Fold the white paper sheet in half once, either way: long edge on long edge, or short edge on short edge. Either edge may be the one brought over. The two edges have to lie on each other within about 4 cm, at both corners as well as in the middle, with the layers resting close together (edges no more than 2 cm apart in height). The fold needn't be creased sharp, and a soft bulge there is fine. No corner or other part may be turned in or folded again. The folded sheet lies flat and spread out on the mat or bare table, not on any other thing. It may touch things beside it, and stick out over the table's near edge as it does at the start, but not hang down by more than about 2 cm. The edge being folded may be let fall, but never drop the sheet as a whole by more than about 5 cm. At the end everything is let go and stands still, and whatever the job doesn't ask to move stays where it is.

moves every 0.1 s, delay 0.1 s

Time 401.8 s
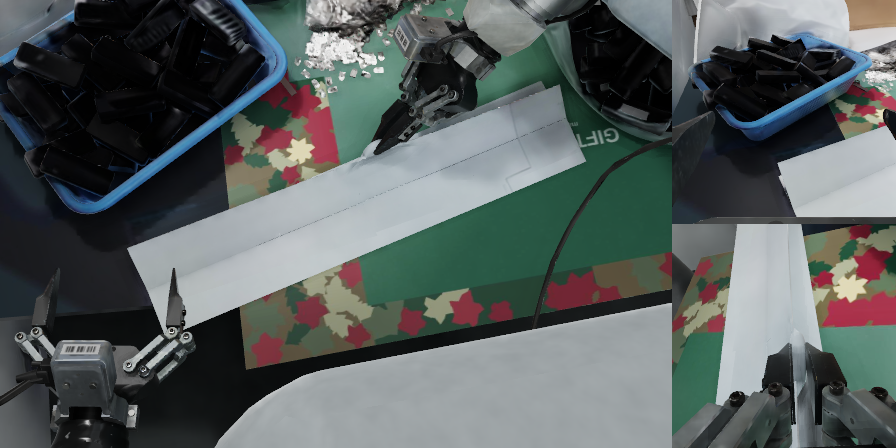C574 R510724332440563451465534587011e610653302 L450691300498526597600501501102e445641139

R500501500500500500526
R500501499500500500508
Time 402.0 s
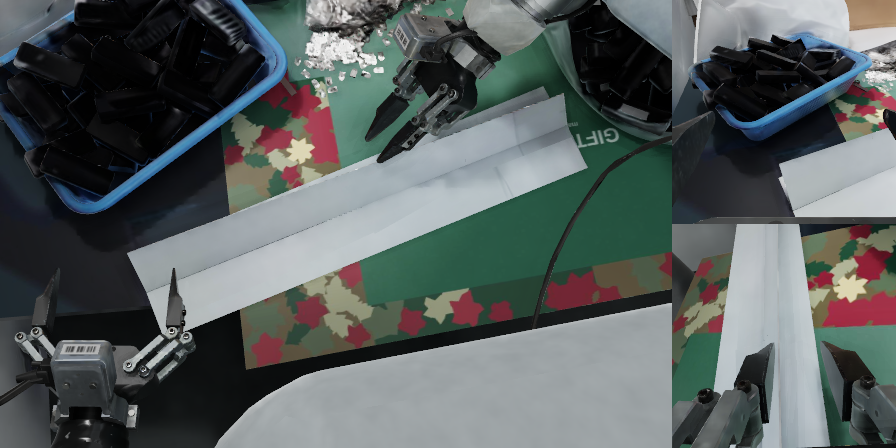C574 R510724332440563451465534587035e610653302 L450691300498526597600501501102e445641139

hold
hold
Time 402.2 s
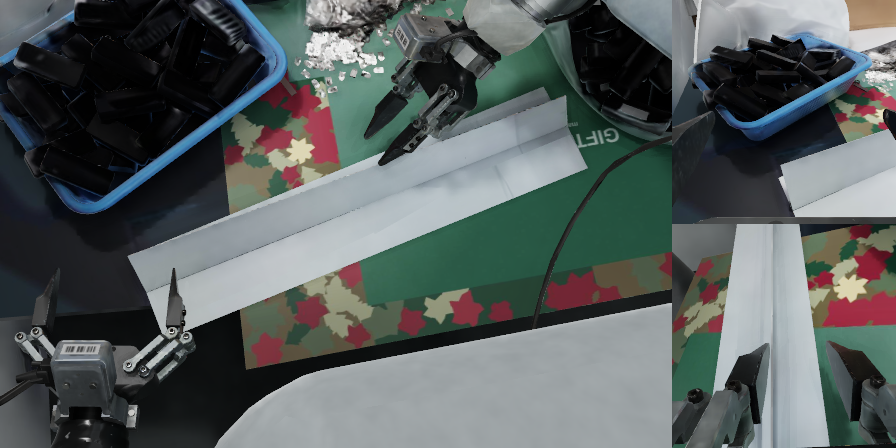C574 R510724332440563451465534587039e610653302 L450691300498526597600501501102e445641139

hold
hold
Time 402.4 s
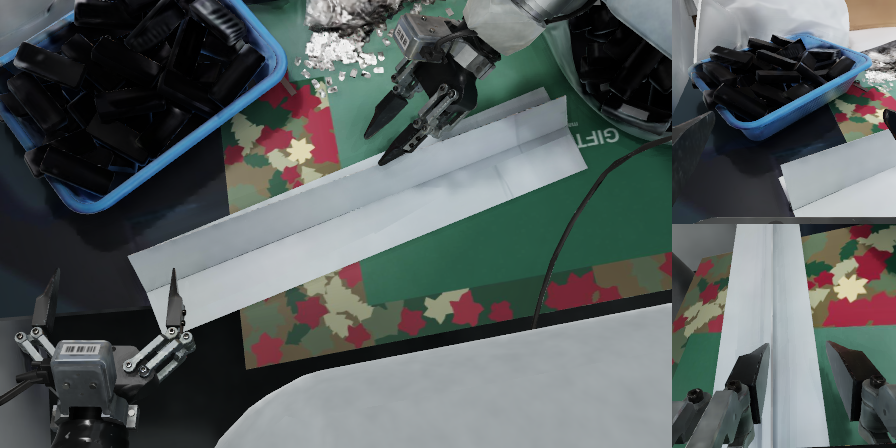C574 R510724332440563451465534587039e610653302 L450691300498526597600501501102e445641139

R507482485505500502500
R514464471509500503500
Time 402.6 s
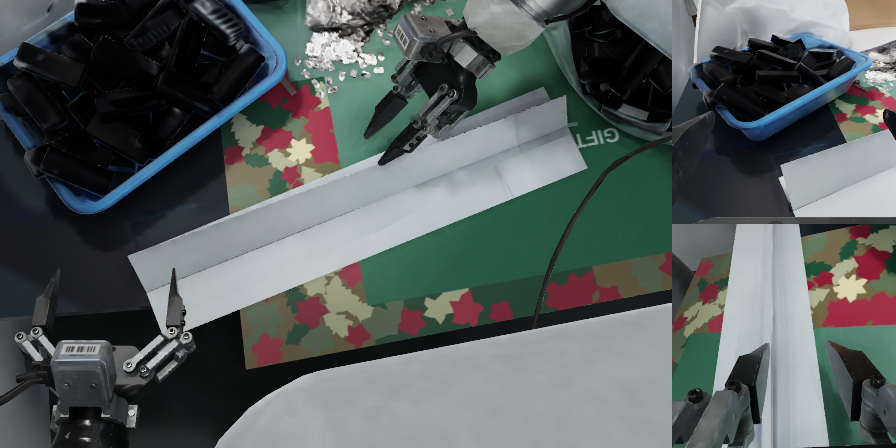C574 R510723331439563452465533588039e612653301 L450691300498526597600501501102e445641139

R518458458511499505500
R515461451512498506500
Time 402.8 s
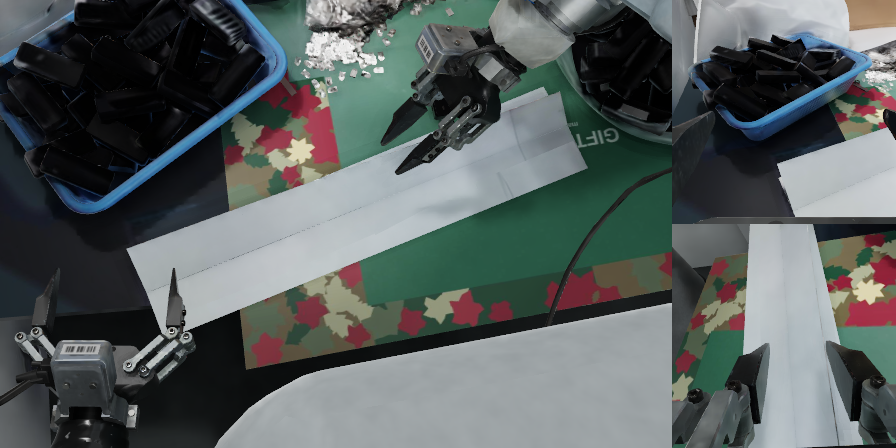C574 R515716326437565458466526590039e622649295 L450691300498526597600501501102e445641139

R518465447511498505500e547466455
R517464449511498505500e542461454
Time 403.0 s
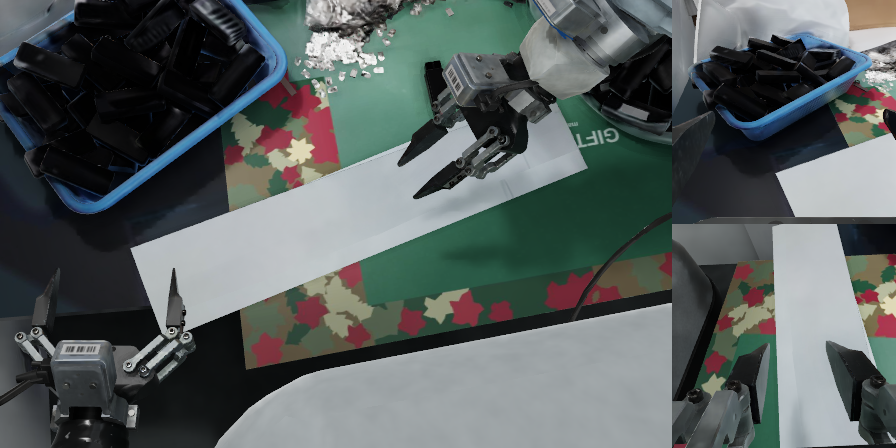C574 R519709317435566463465517592039e632643286 L450691300498526597600501501102e445641139

R518465450511498504500
R518464449511498504500
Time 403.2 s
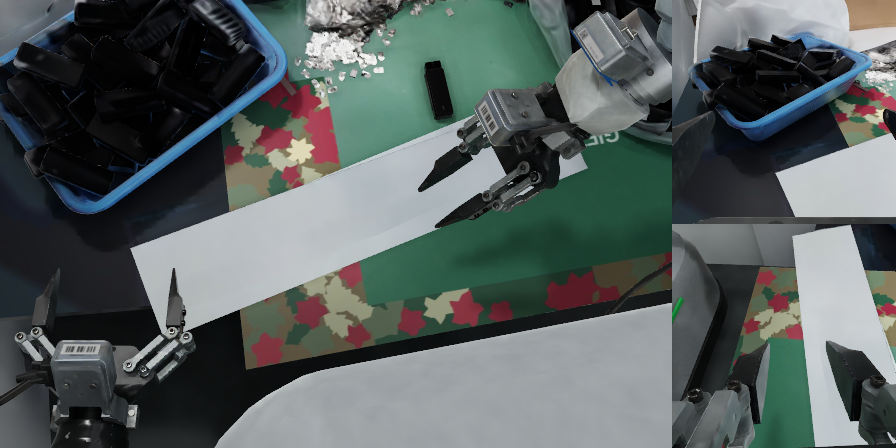C574 R523702308433567468464509593039e641634276 L450691300498526597600501501102e445641139

R510478468507498503500
R501492486
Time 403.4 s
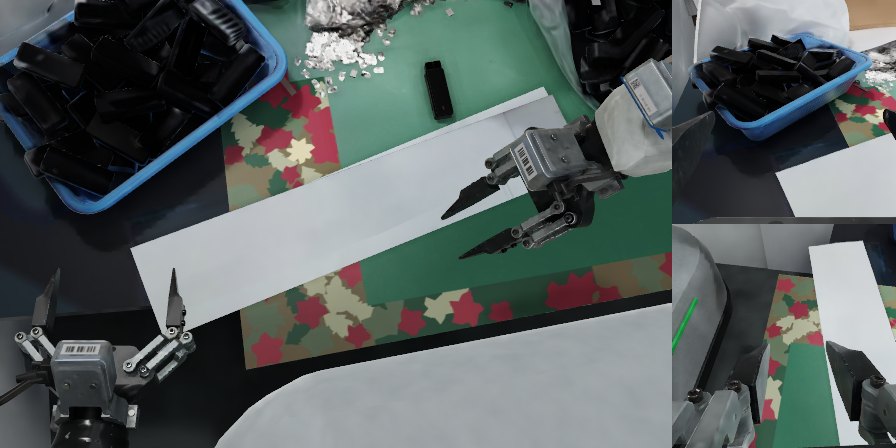C574 R527696300431567472464501593039e647626268 L450691300498526597600501501102e445641139

R498499499
hold
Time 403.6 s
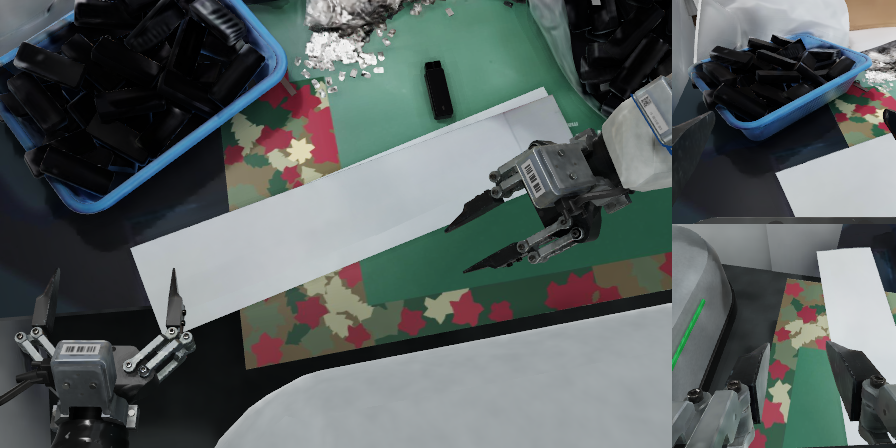C574 R527695298431567472463500593039e647624266 L450691300498526597600501501102e445641139

hold
hold
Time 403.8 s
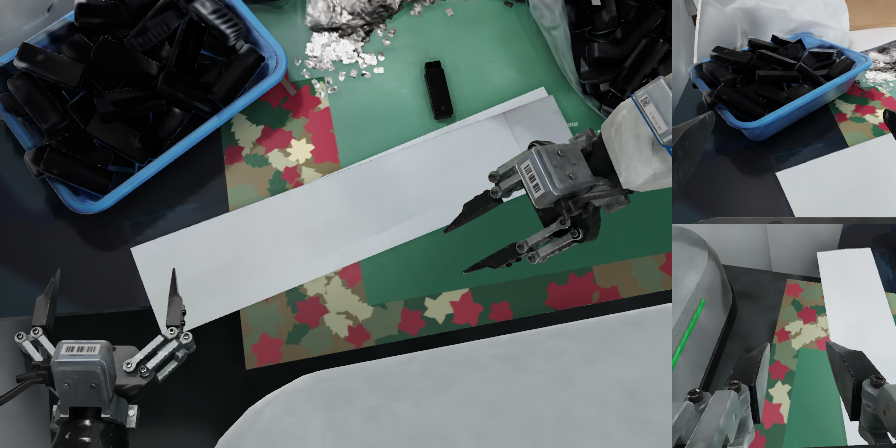C574 R526695298431566472463500593039e647624266 L450691300498526597600501501102e445641139

hold
hold
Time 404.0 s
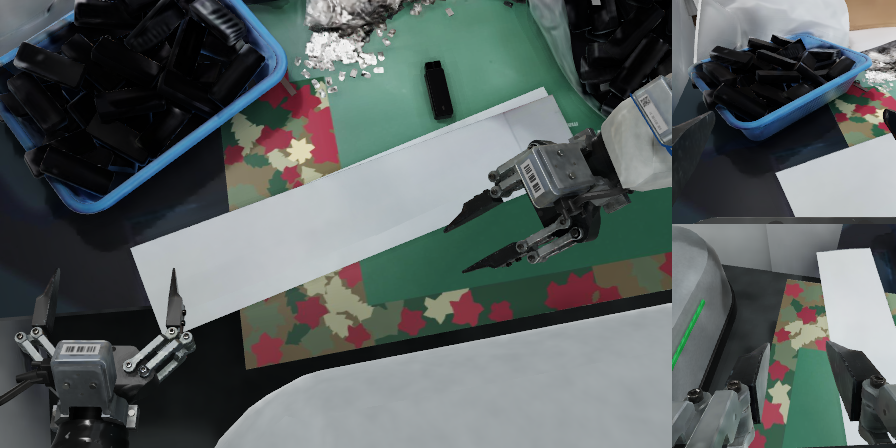C574 R526695298431566472463500593039e647624266 L450691300498526597600501501102e445641139

hold
hold
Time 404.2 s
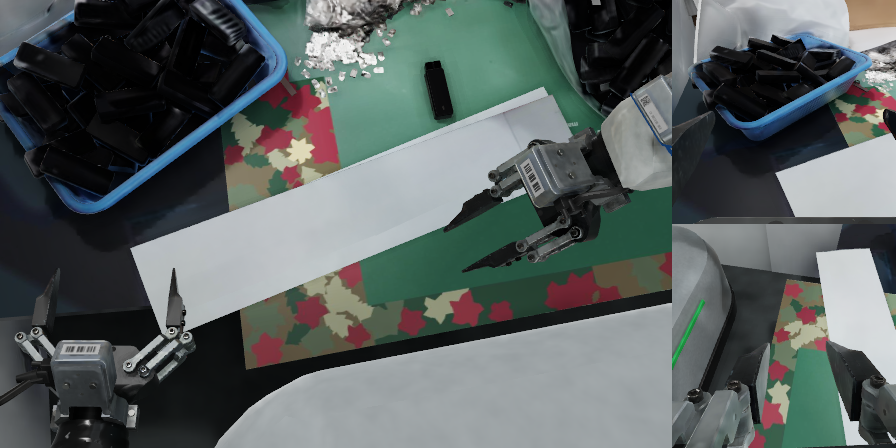C574 R526695298431566472463500593039e647624266 L450691300498526597600501501102e445641139

hold
hold
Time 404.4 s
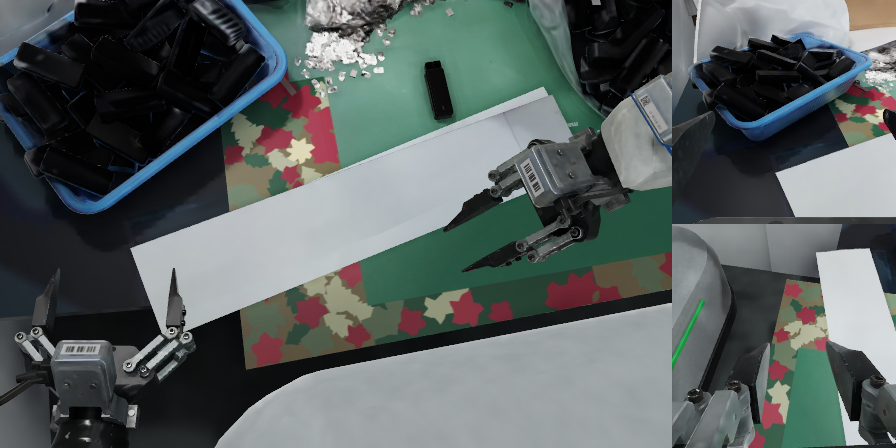C574 R526695299431566472463500593039e647624266 L450691300498526597600501501102e445641139

hold
hold
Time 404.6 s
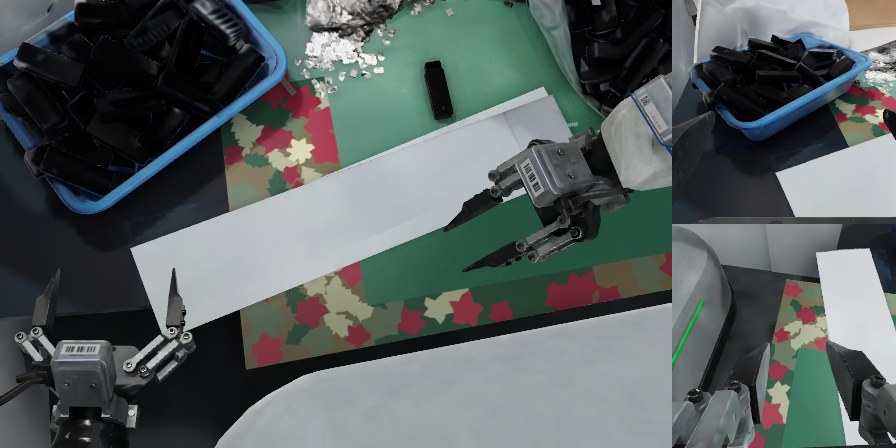C574 R526695299431566472463500593039e647624266 L450691300498526597600501501102e445641139

hold
hold
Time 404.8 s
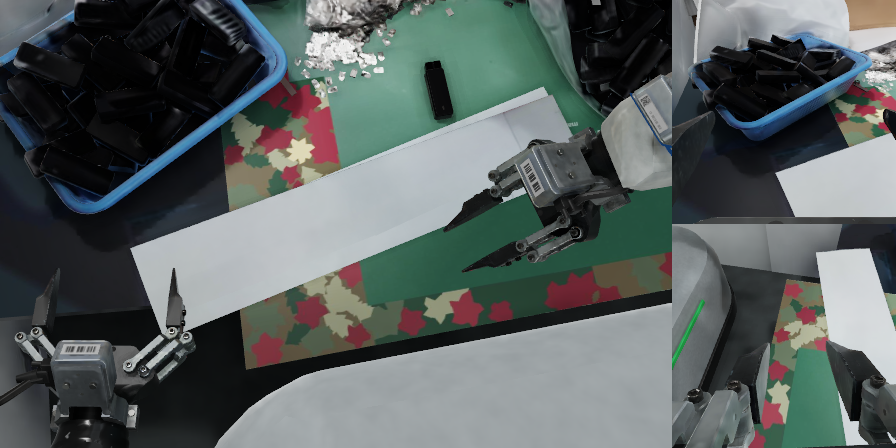C574 R526695299431566472463500593039e647624266 L450691300498526597600501501102e445641139

done
